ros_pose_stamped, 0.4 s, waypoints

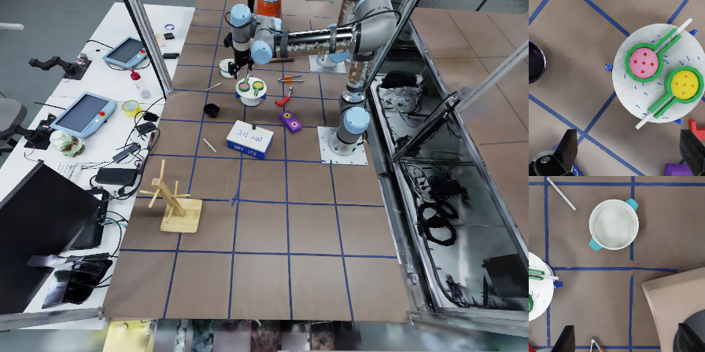R 534 -207 359, 6 2 -100, 2 -100 -1, 88. L 555 138 253, 1 -19 -98, -78 -62 11, 88. Camera 467 1124 1014, -4 -47 -88, -100 -2 5
right_pose: {position: {x: 0.5340, y: -0.2074, z: 0.3589}, orientation: {x: -1.000, y: -0.009, z: -0.028, w: 0.008}}
right_gripper: {position: 0.0876}
left_pose: {position: {x: 0.5554, y: 0.1382, z: 0.2534}, orientation: {x: 0.898, y: -0.430, z: 0.048, w: 0.084}}
left_gripper: {position: 0.0876}

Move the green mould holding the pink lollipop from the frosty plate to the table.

left_pose: {position: {x: 0.5572, y: 0.0341, z: 0.1757}, orientation: {x: 0.715, y: -0.674, z: 0.110, w: 0.150}}
